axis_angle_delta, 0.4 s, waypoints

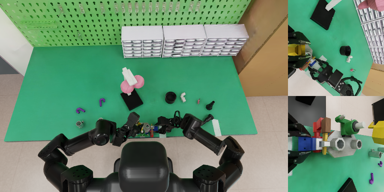R 380 -90 25, -1 68 -74, 100 2 0, 32. L 362 23 199, 55 -47 -69, -63 -78 3, 25. Camera 28 -7 1248, 45 0 -89, 0 -100 0

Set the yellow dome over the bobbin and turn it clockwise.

right position: 0.0 0.0 0.0; rotation: -0.64 -0.09 0.77 0.8; gripper: 1.8
left position: -1.6 -1.8 -0.2; rotation: 0.15 -0.29 -0.95 4.4; gripper: 1.1
